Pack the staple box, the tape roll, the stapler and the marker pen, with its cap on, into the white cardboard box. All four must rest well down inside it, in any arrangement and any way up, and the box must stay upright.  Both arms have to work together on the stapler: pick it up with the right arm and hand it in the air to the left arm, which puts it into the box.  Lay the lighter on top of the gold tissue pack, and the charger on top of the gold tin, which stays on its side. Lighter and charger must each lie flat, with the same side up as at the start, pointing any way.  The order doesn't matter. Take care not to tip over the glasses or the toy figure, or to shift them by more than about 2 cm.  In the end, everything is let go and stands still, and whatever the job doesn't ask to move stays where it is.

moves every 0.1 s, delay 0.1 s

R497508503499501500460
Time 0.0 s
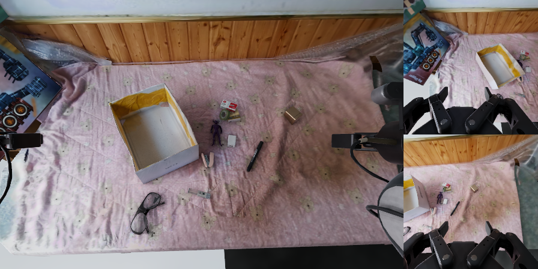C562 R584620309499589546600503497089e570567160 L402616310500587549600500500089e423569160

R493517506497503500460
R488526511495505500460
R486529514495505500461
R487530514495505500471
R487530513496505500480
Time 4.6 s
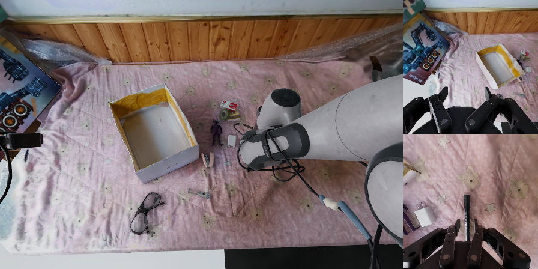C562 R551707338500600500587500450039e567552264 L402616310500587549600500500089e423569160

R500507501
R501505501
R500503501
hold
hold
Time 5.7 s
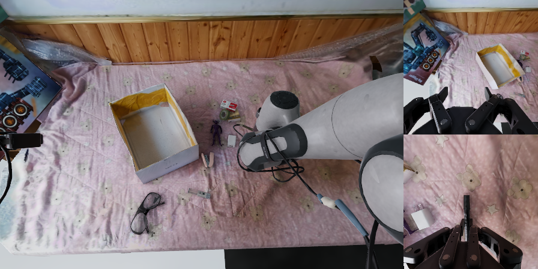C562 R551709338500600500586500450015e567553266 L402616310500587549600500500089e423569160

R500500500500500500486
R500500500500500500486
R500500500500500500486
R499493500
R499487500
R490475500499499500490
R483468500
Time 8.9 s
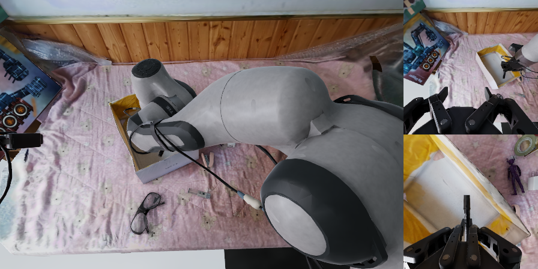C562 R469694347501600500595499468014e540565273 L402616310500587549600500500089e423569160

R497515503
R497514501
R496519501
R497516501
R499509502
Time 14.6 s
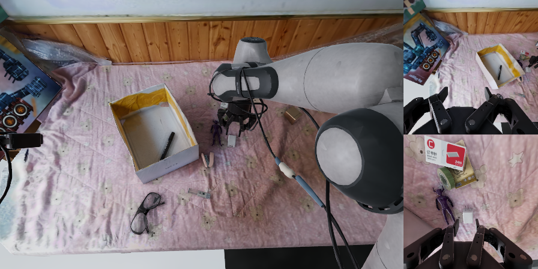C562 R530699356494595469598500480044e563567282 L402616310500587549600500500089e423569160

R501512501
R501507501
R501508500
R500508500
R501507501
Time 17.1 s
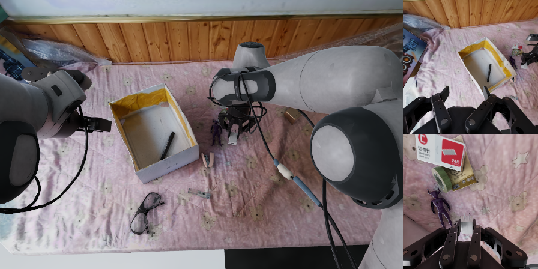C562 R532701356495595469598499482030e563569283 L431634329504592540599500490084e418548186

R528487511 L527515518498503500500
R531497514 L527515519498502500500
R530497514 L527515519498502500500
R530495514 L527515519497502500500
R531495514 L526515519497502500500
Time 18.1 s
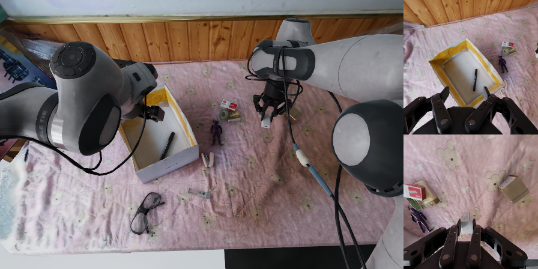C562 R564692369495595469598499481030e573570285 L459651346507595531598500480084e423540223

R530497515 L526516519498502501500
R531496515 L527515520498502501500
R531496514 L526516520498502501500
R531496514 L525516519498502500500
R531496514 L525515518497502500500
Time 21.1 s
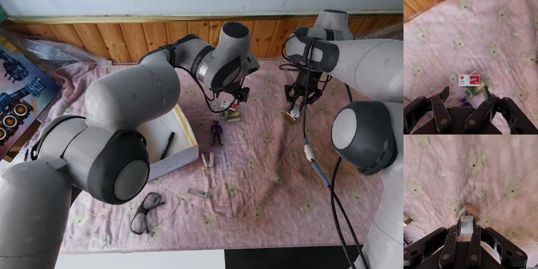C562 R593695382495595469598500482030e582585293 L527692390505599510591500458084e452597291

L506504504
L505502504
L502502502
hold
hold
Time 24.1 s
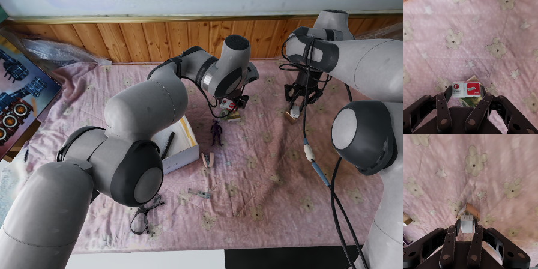C562 R593695382495595469598500482042e582585293 L528704392504599509589500455067e456609293

R500499500500500500514 L500500499500500500460
R500498500500500500505 L500500499500500500460
R499489499 L500500500500500500460
R497480497 L500501500500500500460
R487478490503499500500 L500494500
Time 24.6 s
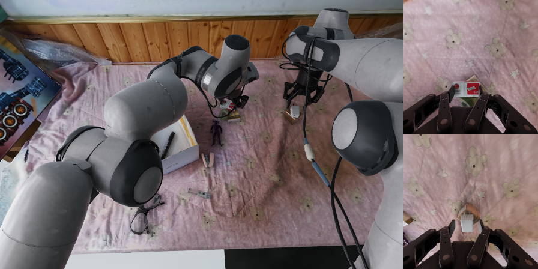C562 R593692382495595469598500482061e581582291 L528704392504599509589500455060e455607292

R478483484505498499500 L500487500
R471494479506497498500 L497475499
R471498479506497498500 L493468497
R473502479506497499500 L483471494499499499490
R474501478506498499500 L476477492499498499490
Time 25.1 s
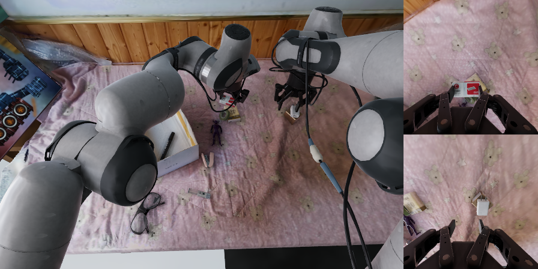C562 R580687375497597478599500486061e577568282 L526693392504599510589501455060e453600292

R472499479506498499500 L471484491
R471499480506497499500 L472484490499498500490
R472500480506497499500 L472484489
R473501480506498499500 L472484491500498499490
R473500479507498499500 L472484491
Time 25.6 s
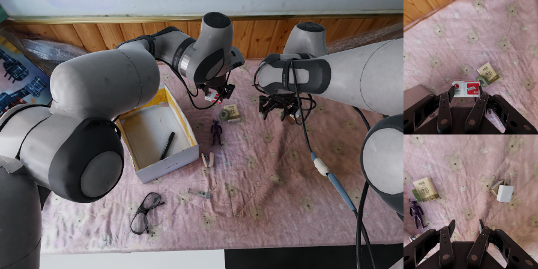C562 R563687364498599489600501492061e571557270 L509683388504600509591500459060e442581287

R472500479507497499500 L471485490500499499490
R473500479506497499500 L472484490500498500490
R473500480506498499500 L472484491
R473500481506498499500 L472487491500499499490
R473499480506497499500 L470489491499498499490
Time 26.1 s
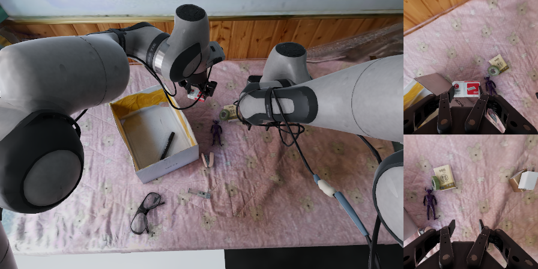C562 R549687355500600499600500496061e567550261 L495676385503599510592501461060e435569282

R472499480506497499500 L469494491
R473500480507498500500 L470497491500499499490
R473500480507498500500 L470499491500498499490
R473500480506497500500 L468500490
R472499481506497499500 L468499491500498500490
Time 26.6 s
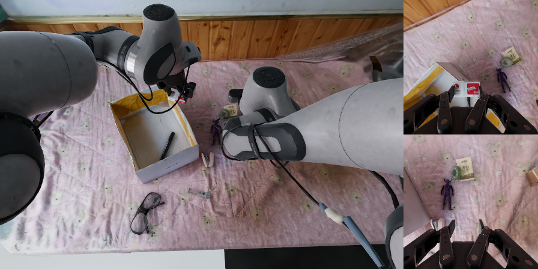C562 R534687345499599511600500502061e563546253 L477674380503600509594500465060e427561275

R472499481506498500500 L469500491
R473500480507498500500 L471508492500499499490
R473501480506497500500 L473514493500498499490
R474507481506497500500 L480525495
R475511483506498500500 L487529496
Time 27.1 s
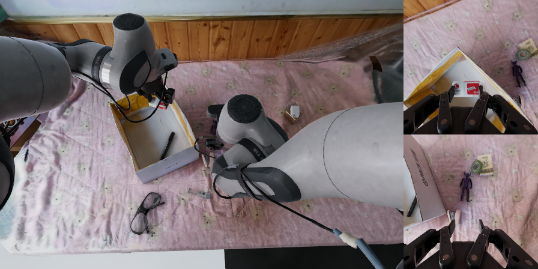C562 R517687334498597522600500508061e559545248 L459679376503600509595500468060e422557272

R478518485506498500500 L492532498
R478522486505498500500 L491533500
R483519490504499501500 L492532501
R488514494503499500500 L495530501501499500490
R494507498 L498520502
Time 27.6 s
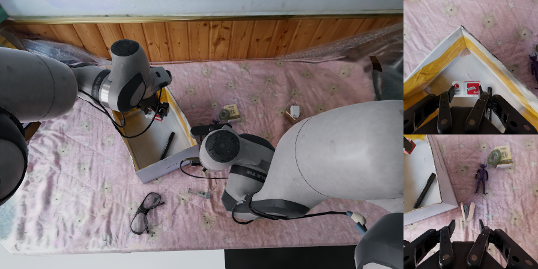C562 R507696327497596529599500511061e555547252 L455695375503600509595500469060e421561277

R497503500 L500516501
L500513501
R502499501 L499516501
L500514502
L501508502
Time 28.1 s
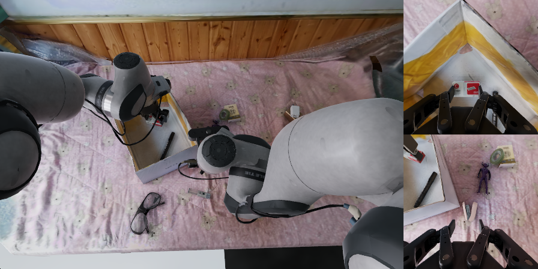C562 R506697327497595530599500511061e554548254 L454704374503599510595500469060e422565281

L502506503
L501507503
L501508502
L501508502
L501507502
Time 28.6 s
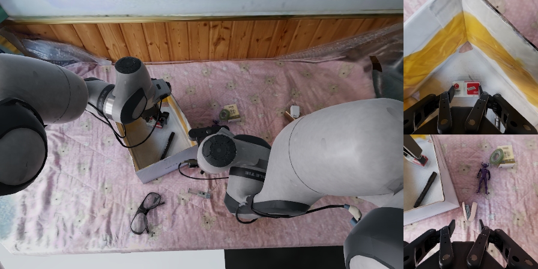C562 R506697327497595530599500511061e554548254 L454707374503599510595500469060e422567283

L501505502
L501502503
L502499502
L502500502
hold
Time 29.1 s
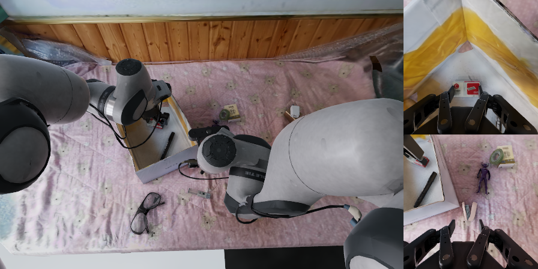C562 R506697327497595530599500511061e554549254 L454708374503599510595500469060e422568283

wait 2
R501509503
R502516505
R500516506
R499512506
R498508505
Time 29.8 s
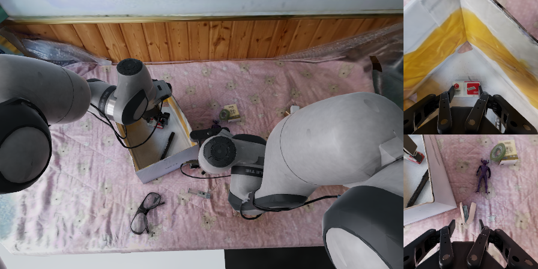C562 R507702329497595530599499511061e552551258 L454708375503599510595500469059e422568283

R498510504
R498510505
R499507504
R499506503
R499507503
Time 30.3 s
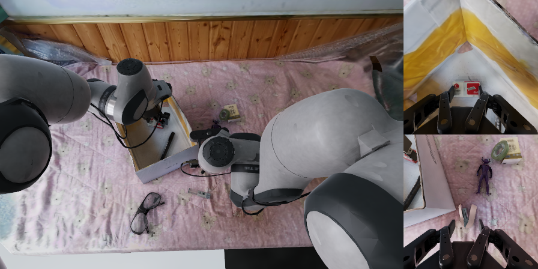C562 R507706330497595530599499511061e550554262 L454708375503599510595500469059e422568283

R498507504
R498505503
R499502501
hold
hold
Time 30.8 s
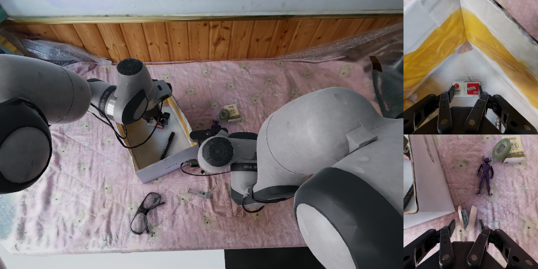C562 R507708331497595530599499511061e548555263 L454708375503599510595500469059e422568283

hold
R499500500500500501460 L500500500500500500523
R500500500500500501460 L500500500500500500523
R500501500500500500460 L500500500500500500523
R500501500500500500460 L500500500500500500516
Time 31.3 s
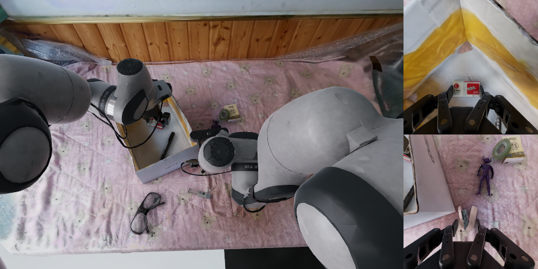C562 R507707331497595530599500511039e549555263 L454708375503599510595500469074e422568283

R499501500500500500461 L499500500500500500508
R500501500500500500470
R500501500500500500471
R500501500500500500471
hold
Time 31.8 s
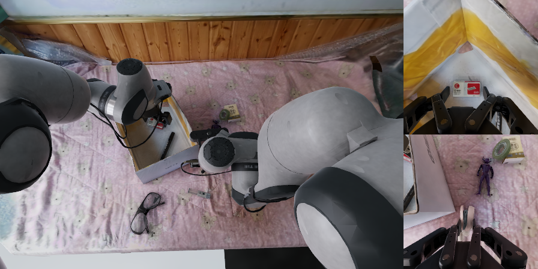C562 R506707331497595530599500511030e549555263 L454708375503599510595500469082e422568283

hold
R501495499 L501499500
R503488497 L501498499
R506474495 L500488499
R509465493 L500479499500502500500
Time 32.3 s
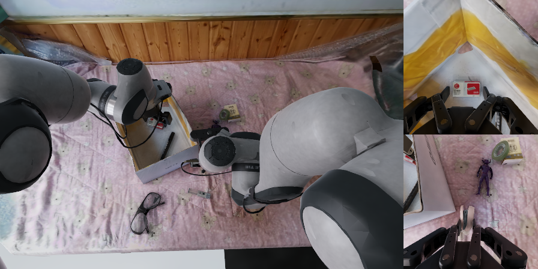C562 R507703331496595531599500511030e551552259 L454708375503599510595500469082e422566282

R508463493 L500468497502506499500
R506465493 L500466496503509498500
R503466496 L499468494505513496500
R503465498 L500469495506516496500
R501465499 L500475494507517495500
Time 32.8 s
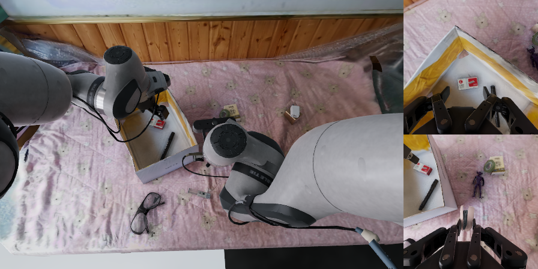C562 R510684329496595531599500511030e559544243 L454691375509598516587500451082e418559274

R500465499499498500490 L501480494507517495500
R494470505497490499490 L501485495506517494500
R488476511496483499490 L500486495505517493500
R484487517496481500490 L501486495505517493500
R485495517498481500490 L500486494505518493500
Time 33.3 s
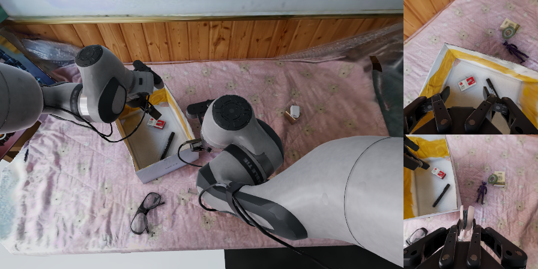C562 R506671332493596527596499528030e561541233 L454683373523595522569500428082e411554268

R485499515500481501490 L502487494505518493500
R484496515501481501490 L501486495505517492500
R484496515503481503490 L501487496504517492500
R484497516504481503490 L502487495503518491500
R485498516505482505490 L502486496502518491500
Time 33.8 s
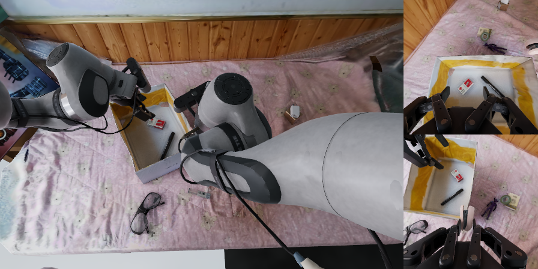C562 R498669342481595525578499563030e558543241 L454675371543589518539500408082e399554264

R484497516505482506490 L502486496502518491500
R483496516505483508490 L501487496502518491500
R483496516505483508490 L502486496501517491500
R483496517506483510490 L501485496501517491500
R483496516506484511490 L502485496501518491500
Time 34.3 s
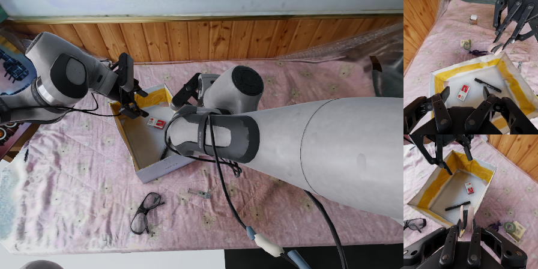C562 R490668350461589526554499584030e556546248 L454668369560580504507500400082e387559265

R483496516506484512490 L503486495500518491500
R482495516505485513490 L504487495499518492500
R480495516504487513490 L514489494498514494500
R480496515504489511490 L522491494498510495500
R482497512503491509490 L523495494500507497500
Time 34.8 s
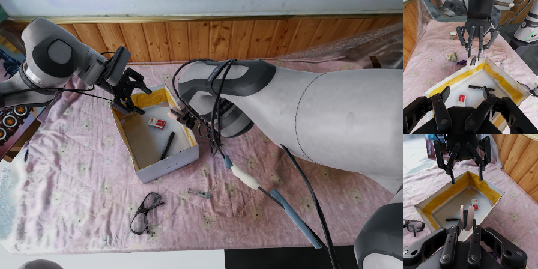C562 R481666358439576520532500595030e556549256 L460662365568572485479499402082e380566269

R484497507502494506490 L514497496500504498500
R487496506501497504490 L508499497
R487497504501498502490 L508499498
R489498503 L508500499
R493499503501499502490 L506499499
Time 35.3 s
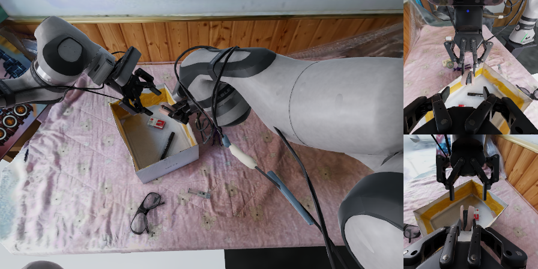C562 R474666361433572517525500597030e556552262 L465662364568571482475499403082e381567271

R493498502 L504500498
R492498502 L504499499
R491498503 L504499499
R493498502 L504499499
R496499501 L503499499
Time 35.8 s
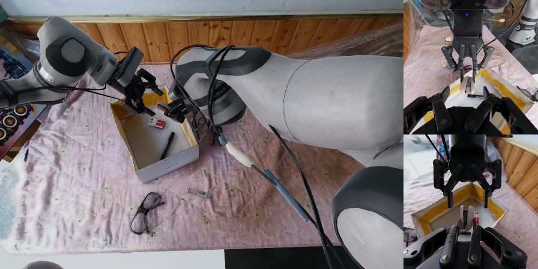C562 R471666362432571517525500597030e555553263 L466662364568571482475499403082e382567272

R498498500 L502500499
R499498500
R499498500
hold
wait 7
L500500500500500500460
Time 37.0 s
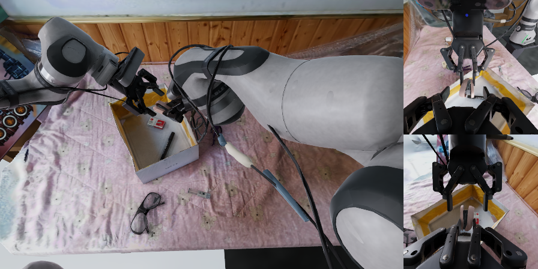C562 R471665362432571518525500597030e555553264 L467662363569571482475499403082e382566272

L501501500500500500460
L501501500500500500460
L501501500500500500460
L501500500500500500460
L501500500500500500460
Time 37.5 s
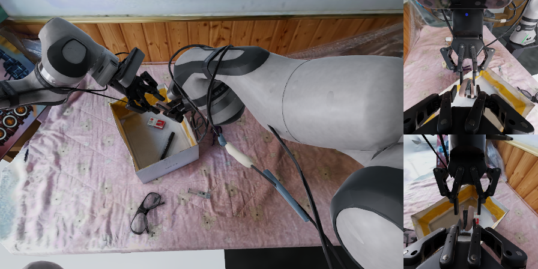C562 R471665362432571518525500597030e555553264 L467662363569571482475499403042e382566272

L500500500500500500460
L500500501500500500465
L500500501500500500465
L500500501500500500465
R500499500500499500537
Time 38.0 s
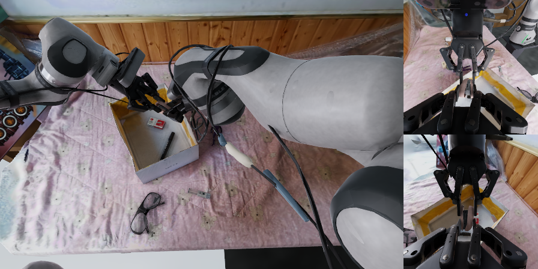C562 R471665362432571518525500597030e555553263 L467662363569571482475499403035e382566272

R501499500500499500537
R510496498500499500537 L493498502
R520495497500500500528 L487497503
R530497497499499499519 L475501504501499503490
R533500500499498497510 L469505504502498507490
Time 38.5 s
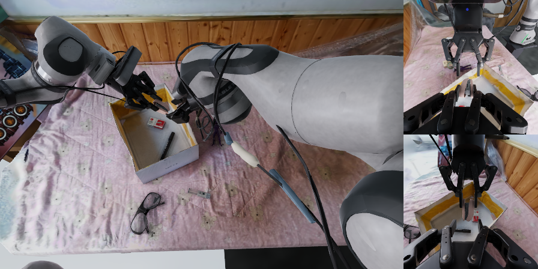C562 R478663361432571516524501597065e557552262 L462662365568571483476500403035e383565271

R532510507499496494500 L476519500502496513490
R529516511499494492500 L486529497503495516490
R526520515498494492500 L493537496503494518490
R526521518498494492500 L491536497503494517490
R526520517499494491500 L489535497503495517490
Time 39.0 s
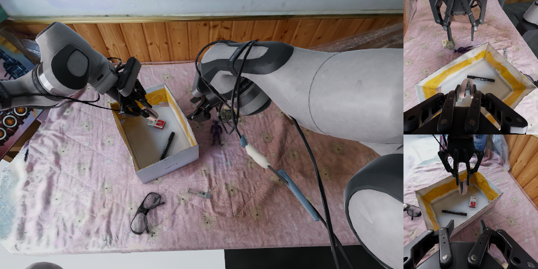C562 R493671366440580508514500599067e560554265 L453675364547588492485500401035e390560269

R526519517499494491500 L490536497502494517490
R525519516499494491500 L492536497501494517490
R526520517499494492500 L492535498501495515490
R526521517499494491500 L494530499501497510490
R525520517500494491500 L495527500501498506490
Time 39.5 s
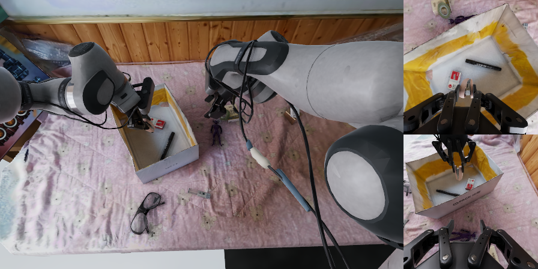C562 R507681373452588501502500600067e560560274 L449693363524597498494499400035e399560273

R524518517500494492500 L497519501
R521516515500495493500 L498513501
R516512511500496494500 L500506501
R512510509501497495500 L499503500
R510509507501498496500 L501502500
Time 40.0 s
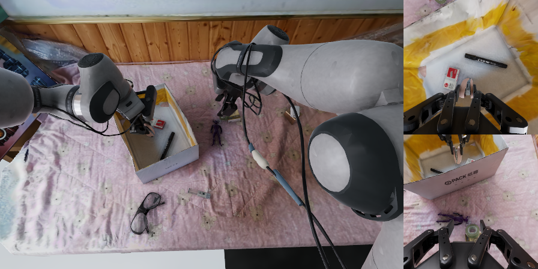C562 R516688379462593497494500600067e560565280 L448699363522598498495500400035e401562276

R511509508500498497500
R509507507500498497500
R506505506500498498500
R506504505501499498500
R505505504501499498500
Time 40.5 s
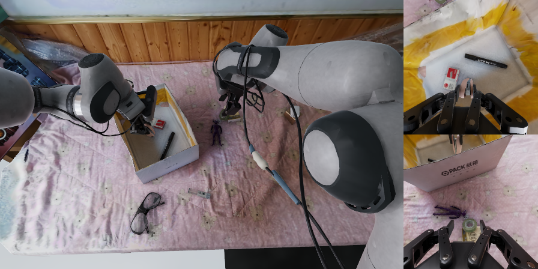C562 R521691381466594496491501600067e560568282 L449699363521598498495500400035e401562276

R506505505501499497500
R505505505
R504504505500499498500
R502503503
R500501502
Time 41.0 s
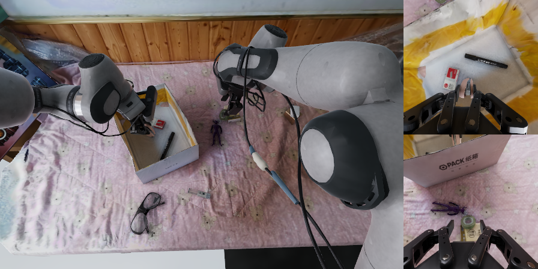C562 R523692383469595496489500599067e560569283 L449699363521598498495500400035e401562276

hold
hold
R501501501
hold
hold
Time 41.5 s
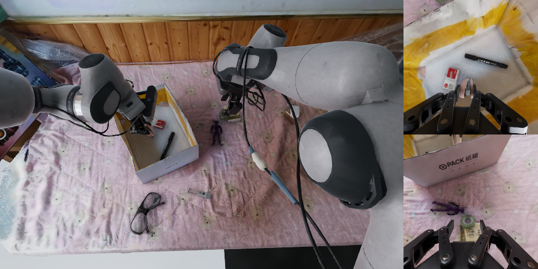C562 R523693383470595496489500599067e558570283 L449699363521598498495500400035e400562276

hold
R501504501501499492500
R501507500502497484500
R497511499503497480500
R498512499503497480500
R504516501502498488500
R503516502501500495500
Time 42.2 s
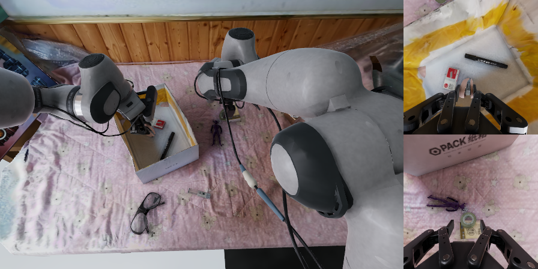C562 R522698382499600499483501599067e550571282 L449699363521598498495500400035e400562276

R504514502
R502510501
R498506500500499499500
R499506500
R500507500
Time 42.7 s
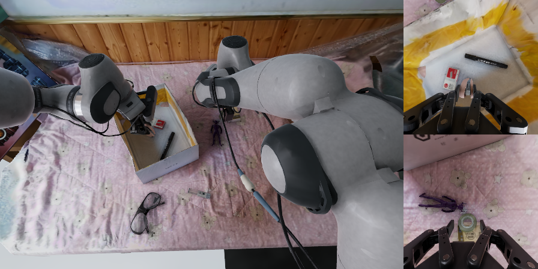C562 R523703383500600499483501599067e548574284 L449699363521598498495500400035e400562276

R501508501
R501508501
R500505501
R500502500
hold
